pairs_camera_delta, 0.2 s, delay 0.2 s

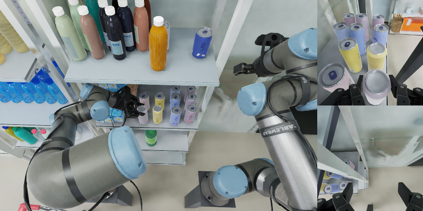R 358 -128 740, 0 5 100, 100 6 0, 88. L -87 23 985, 75 28 60, 11 84 -53, 54. Camera 983, 1 -53 -85

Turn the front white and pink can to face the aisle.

L: position x=-1 y=-4 z=-5 rotation rx=-1.4 ry=-18.9 rz=-23.7 grip=-40
